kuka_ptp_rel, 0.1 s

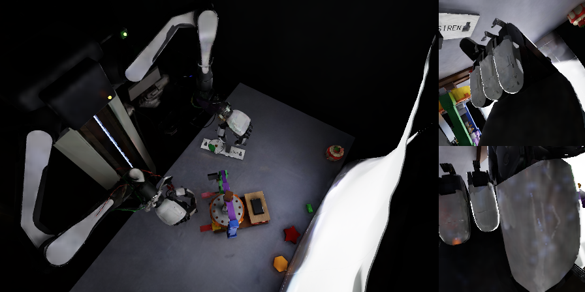R joints -42 -82 36 -94 -85 115, 318 15 62, 24 82 -52, -79 47 39, 0, tips 13 82 73, 10 58 77, 20 74 15, 38 74 5, 55 71 -2. L joints 76 -38 34 -56 -59 66, 300 301 56, 8 -50 -87, 94 32 -10, 34, tips 22 -100 76, 22 -40 77, 18 -72 14, 37 -71 3, 52 -70 -7. Camera 555 -161 951, -28 41 -87, 83 56 0

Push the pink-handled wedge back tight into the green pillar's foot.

R: PTP_REL {A1 -0.60, A2 -0.91, A3 0.83, A4 0.05, A5 -0.08, A6 1.23}
L: GRIP(39.0)
